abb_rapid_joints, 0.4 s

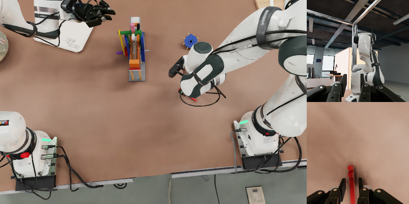R joints 55 10 3 -158 33 167 -21, 206 -216 16, -10 9 -99, 72 -68 -14, 28. L joints 2 36 -21 -108 -84 75 139, 437 98 353, -47 -81 35, -87 50 0, 28. Camera -210 -24 1088, 33 -2 -94, -9 -100 -1
T_ROB_R: MoveAbsJ [54.8,10.2,2.7,-158.1,33.0,167.3,-21.4], vmax, fine, tool0;
T_ROB_R: g_MoveTo 27.5;
T_ROB_L: MoveAbsJ [1.8,36.2,-20.7,-107.8,-83.6,75.3,139.0], vmax, fine, tool0;
T_ROB_L: g_MoveTo 28.1;

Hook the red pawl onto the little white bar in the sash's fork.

T_ROB_R: MoveAbsJ [55.3,10.8,1.9,-157.3,32.1,166.8,-21.9], vmax, fine, tool0;
T_ROB_R: g_MoveTo 26.5;
